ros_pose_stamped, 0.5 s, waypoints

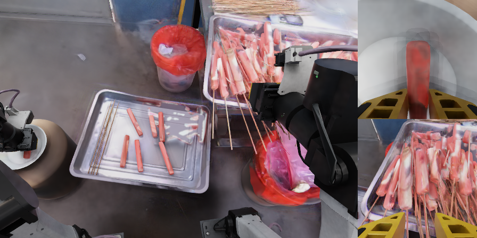R 247 -238 636, 86 -5 -52, -6 -100 0, 27. L 333 417 283, 13 6 -99, -1 -100 -6, 16. Camera -3 4 996, 47 -12 -87, -14 -99 6
right_pose: {position: {x: 0.2473, y: -0.2380, z: 0.6359}, orientation: {x: 0.870, y: -0.028, z: 0.492, w: 0.014}}
right_gripper: {position: 0.0268}
left_pose: {position: {x: 0.3333, y: 0.4167, z: 0.2832}, orientation: {x: -0.998, y: 0.006, z: -0.063, w: 0.032}}
left_gripper: {position: 0.0162}

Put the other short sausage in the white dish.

right_pose: {position: {x: 0.2473, y: -0.2381, z: 0.6359}, orientation: {x: 0.870, y: -0.028, z: 0.492, w: 0.015}}
right_gripper: {position: 0.0275}
left_pose: {position: {x: 0.3342, y: 0.4171, z: 0.2925}, orientation: {x: -0.997, y: 0.006, z: -0.065, w: 0.033}}
left_gripper: {position: 0.0312}
